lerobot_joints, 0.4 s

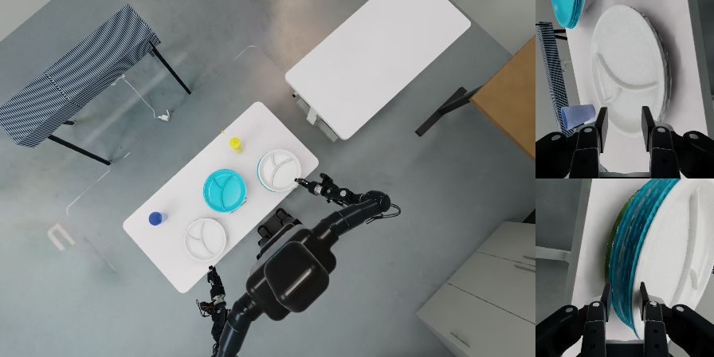R joints -32 -53 56 105 -42 -9 7, 217 -336 69, 66 22 -71, 68 23 70, 32. L joints 48 55 -61 -101 43 4 -30, 184 367 128, 78 -24 -58, -55 17 -82, 35. Camera 261 -131 1461, 7 -6 -100, -68 -74 0
{"right_j1.pos": -32.3, "right_j2.pos": -53.4, "right_j3.pos": 56.3, "right_j4.pos": 104.6, "right_j5.pos": -41.8, "right_j6.pos": -9.1, "right_j7.pos": 6.7, "right_grip.pos": 36, "left_j1.pos": 47.7, "left_j2.pos": 54.9, "left_j3.pos": -61.4, "left_j4.pos": -100.8, "left_j5.pos": 43.2, "left_j6.pos": 4.4, "left_j7.pos": -30.5, "left_grip.pos": 40}

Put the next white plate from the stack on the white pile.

{"right_j1.pos": -34.9, "right_j2.pos": -54.7, "right_j3.pos": 56.5, "right_j4.pos": 104.7, "right_j5.pos": -41.8, "right_j6.pos": -9.1, "right_j7.pos": 9.0, "right_grip.pos": 36, "left_j1.pos": 47.7, "left_j2.pos": 54.9, "left_j3.pos": -61.4, "left_j4.pos": -100.8, "left_j5.pos": 43.2, "left_j6.pos": 4.3, "left_j7.pos": -30.5, "left_grip.pos": 41}
